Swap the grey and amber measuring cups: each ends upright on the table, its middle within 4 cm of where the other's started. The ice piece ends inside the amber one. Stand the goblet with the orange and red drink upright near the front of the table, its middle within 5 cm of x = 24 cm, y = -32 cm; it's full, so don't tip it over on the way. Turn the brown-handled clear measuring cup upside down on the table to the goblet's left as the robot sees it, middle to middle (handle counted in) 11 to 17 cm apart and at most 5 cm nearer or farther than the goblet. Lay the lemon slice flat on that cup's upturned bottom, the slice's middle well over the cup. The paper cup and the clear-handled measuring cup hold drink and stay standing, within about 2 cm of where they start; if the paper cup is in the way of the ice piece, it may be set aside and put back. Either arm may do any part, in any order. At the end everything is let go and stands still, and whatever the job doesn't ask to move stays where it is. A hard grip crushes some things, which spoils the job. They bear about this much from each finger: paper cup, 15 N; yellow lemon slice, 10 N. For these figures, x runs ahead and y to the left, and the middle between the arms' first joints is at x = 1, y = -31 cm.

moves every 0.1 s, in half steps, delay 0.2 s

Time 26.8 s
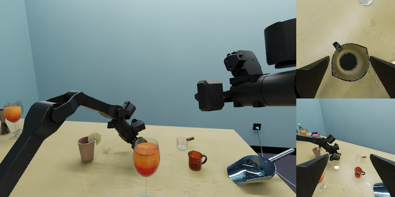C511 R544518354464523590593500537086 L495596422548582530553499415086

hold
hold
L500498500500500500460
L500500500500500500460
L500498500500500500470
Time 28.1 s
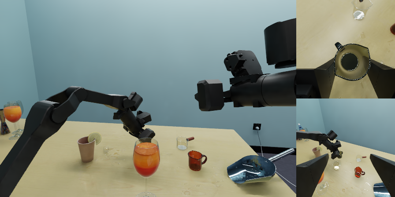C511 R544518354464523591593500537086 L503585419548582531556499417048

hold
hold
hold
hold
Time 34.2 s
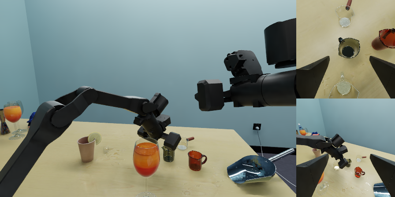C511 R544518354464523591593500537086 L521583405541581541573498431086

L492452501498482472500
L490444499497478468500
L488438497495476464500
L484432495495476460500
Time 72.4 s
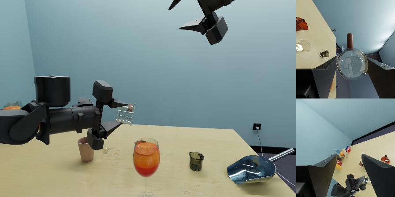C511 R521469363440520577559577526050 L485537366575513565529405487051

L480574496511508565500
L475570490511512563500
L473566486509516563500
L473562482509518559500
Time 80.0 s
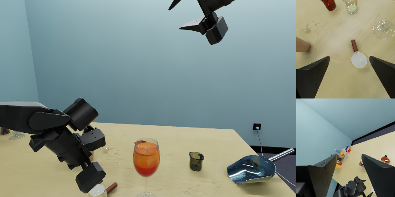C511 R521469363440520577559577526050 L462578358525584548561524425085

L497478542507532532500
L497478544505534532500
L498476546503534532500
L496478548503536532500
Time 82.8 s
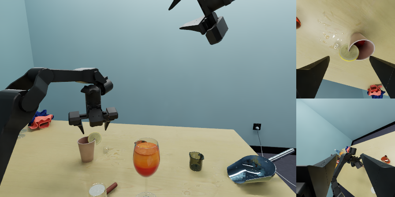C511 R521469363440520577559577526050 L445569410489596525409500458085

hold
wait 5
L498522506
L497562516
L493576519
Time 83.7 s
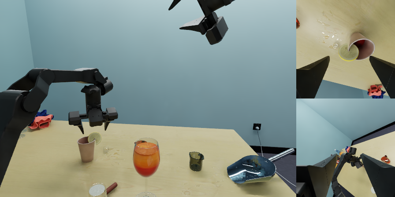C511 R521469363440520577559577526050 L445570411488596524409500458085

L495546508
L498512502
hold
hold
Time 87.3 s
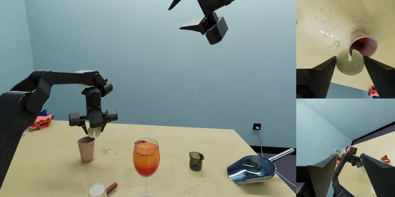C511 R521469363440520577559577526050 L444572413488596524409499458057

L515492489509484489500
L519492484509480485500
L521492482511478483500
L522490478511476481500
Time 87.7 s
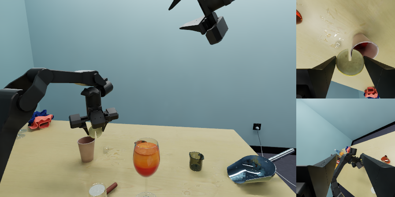C511 R521469363440520577559577526050 L446571411491596528414506450057

L524492476512474477500
L526492470510470475500
L528492468510468473500
L527494464510468469500
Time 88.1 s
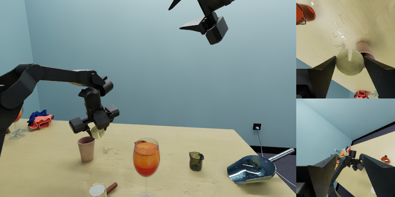C511 R521469363440520577559577526050 L451570406497594534426521436057

L525496460511466467500
L527498458509466465500
L525500456507464463500
L520504452505464461500
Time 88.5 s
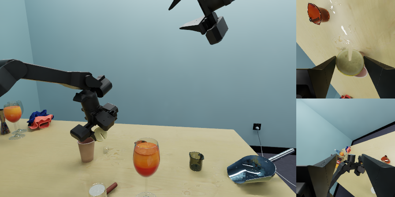C511 R521469363440520577559577526050 L456569399507591542449539423057

L522506450505466459500
L520508448503466458500
L518510446501466456500
L518510446499468456500
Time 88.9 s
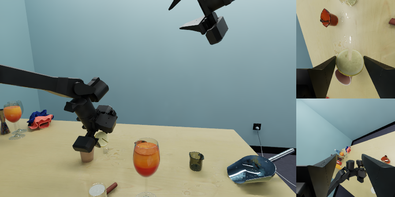C511 R521469363440520577559577526050 L460569389518585549482552416057

L516516447497470456500
L512516447497472456500
L510522447493474456500
L510520449493474456500
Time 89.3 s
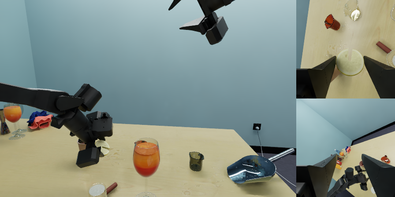C511 R521469363440520577559577526050 L464572378530579554517551416057

L508524449491476457500
L506522453491478459500
L505524456489482463500
L505522457487484465500
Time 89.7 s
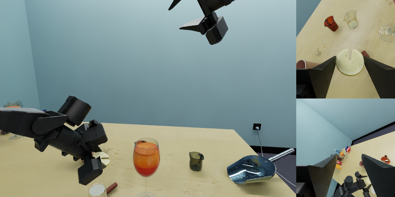C511 R521469363440520577559577526050 L465576368542571557546538419057

L503522464487484465500
L503522466490486469500
L504520470490488473500
L502516474490490477500
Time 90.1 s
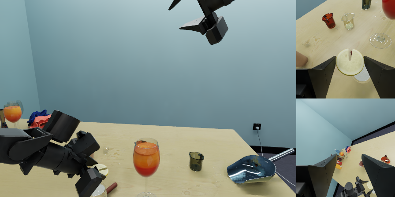C511 R521469363440520577559577526050 L466581360551564557562519424057

L500514480490492479500
L501512484493496483500
L501508488495496488500
L501504492498498494500
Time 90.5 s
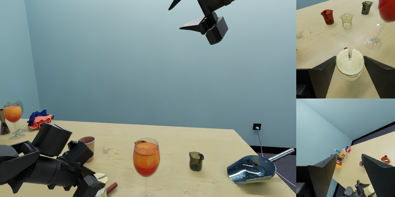C511 R521469363440520577559577526050 L466585355556560557569504428057

hold
hold
hold
hold
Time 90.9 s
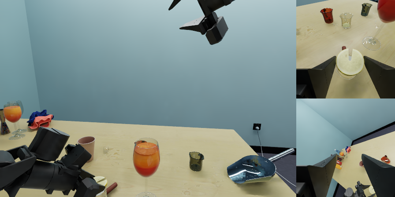C511 R521469363440520577559577526050 L466585354558559557570500429057

hold
L500502500
L498508500
L500504500
L500506500
L500508500
L498510500
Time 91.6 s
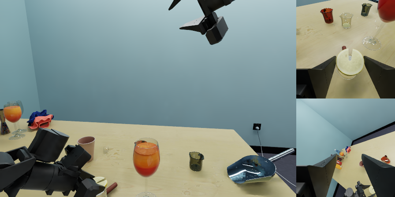C511 R521469363440520577559577526050 L466586354558558557570500429057

L500508500
L500510500
L500510500
L500510500
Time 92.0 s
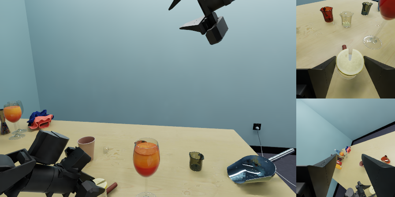C511 R521469363440520577559577526050 L466588354558558557570500429057

L498510500
L500506500
L500504498
L500500500
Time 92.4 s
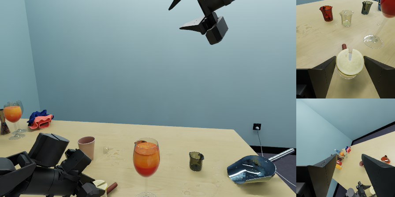C511 R521469363440520577559577526050 L466589354558558557570500429057

L500500500
hold
hold
hold
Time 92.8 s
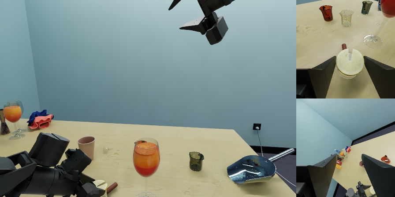C511 R521469363440520577559577526050 L466589354558558557570500429057

L500502500500500500514
L500500500500500500514
L486476497498500502508
L474452496496498504500
L476434528491498511500
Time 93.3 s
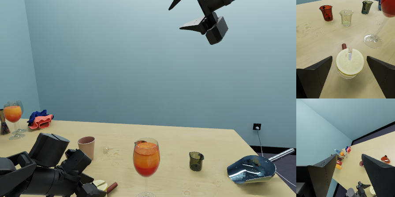C511 R521469363440520577559577526050 L466588354558558557570500429072

L483428562487498515500
L487422583485498517500
L487428585483498519500
L487428587483498519500
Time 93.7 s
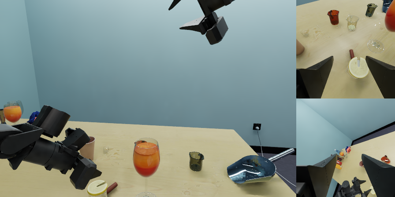C511 R521469363440520577559577526050 L461576362552567553571500430069

L487428587483498519500
L487426587483496519500
L485428585483496519500
L487428583483496519500
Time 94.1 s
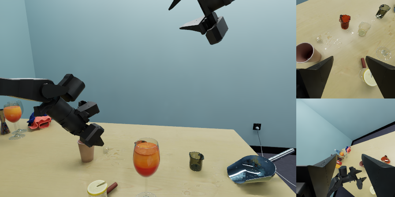C511 R521469363440520577559577526050 L459562379542579545573501431069

L487428585484498521500
L486432577485498519500
L487442567487496515500
L493466537493498509500
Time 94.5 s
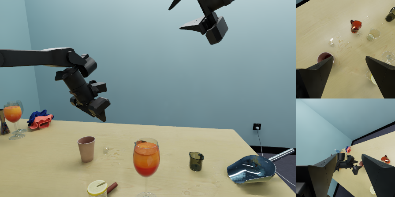C511 R521469363440520577559577526050 L456548397529589535574503432069

L497488510
hold
hold
hold
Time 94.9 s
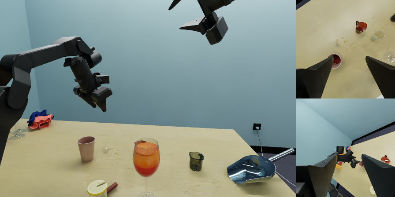C511 R521469363440520577559577526050 L455542403524592531574503433069

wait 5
L501514510
L501544532494500504500
L501588560489502509500
L498628578485504511500
L497654585483504511500
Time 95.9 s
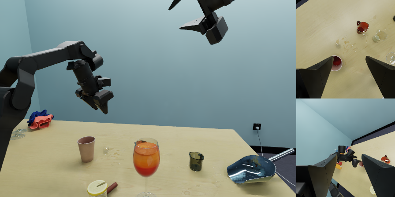C511 R521469363440520577559577526050 L455548408523593529574503432069

L492664575481506514500
L489656559483506511500
L487628539487504509500
L492584523492502505500
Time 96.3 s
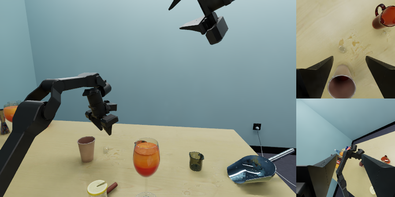C511 R521469363440520577559577526050 L454579422516597516571500430069

L497532508
L500506502
hold
hold
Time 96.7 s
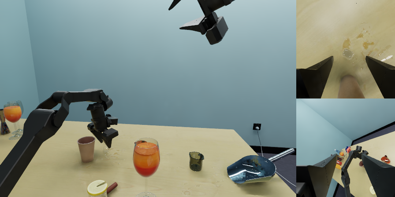C511 R521469363440520577559577526050 L452593426512599512570499429069

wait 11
L500504500502506502500
L500510504505520508500
L503522508509534515500
L503526510512542519500
L503526508509540517500
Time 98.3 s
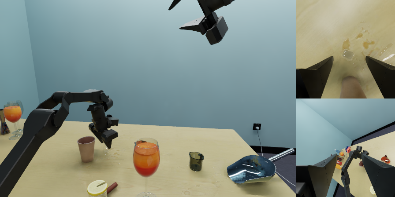C511 R521469363440520577559577526050 L452595426511599513564503423069

L502516506505526512500
L500510502502510506500
hold
hold
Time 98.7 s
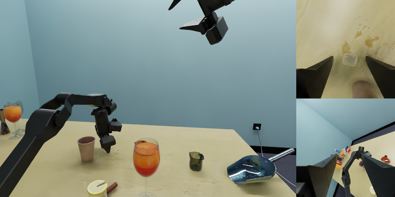C511 R521469363440520577559577526050 L453599428505599516543512411069

hold
hold
hold
L502500498500500500460
L500500498498500500460
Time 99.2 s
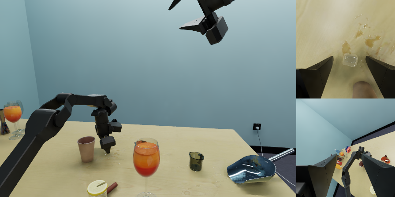C511 R521469363440520577559577526050 L452599428505599516543512411069

L500498500500500500466
L500498502500500500488
L500502500500500500495
L500498500500500500495
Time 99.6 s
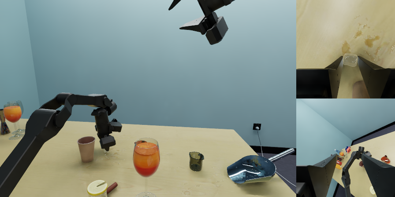C511 R521469363440520577559577526050 L453599428505599516543512411028

L498482498500500500495
L500460498500500500505
L500470500
L500488500
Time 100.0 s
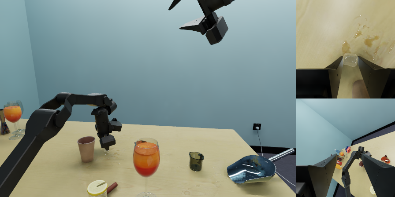C511 R521469363440520577559577526050 L453597427505599516543512411028

hold
hold
hold
hold
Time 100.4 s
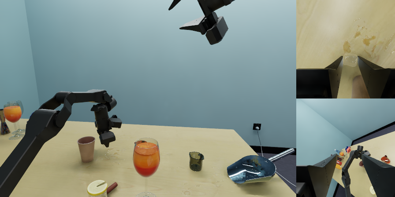C511 R521469363440520577559577526050 L453594428505599516543512411028

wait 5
L520492500502498496500
L570468496509492483500
L629436488515486465500
L668412473514484451500
L673406458510484447500
L649414454504488454500
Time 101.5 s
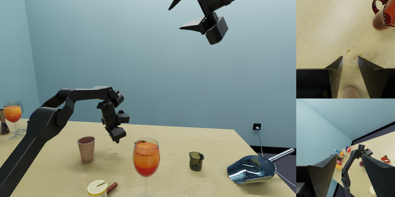C511 R521469363440520577559577526050 L470586426518596524551511415028

L597442462502494470500
L537476483499498488500
L504496498
hold
